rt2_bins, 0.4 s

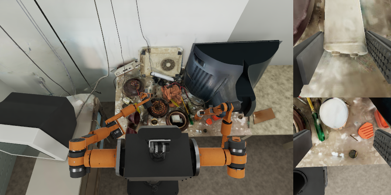R 375 -407 192, 26 -1 -97, -3 -100 0, 73. L 652 43 21, 52 -7 -85, -13 -99 0, 49. Camera -143 45 1460, 47 0 -88, -1 -100 -1

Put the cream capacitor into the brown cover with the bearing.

0 128 128 128 128 128 128 0 128 123 158 127 128 126 100
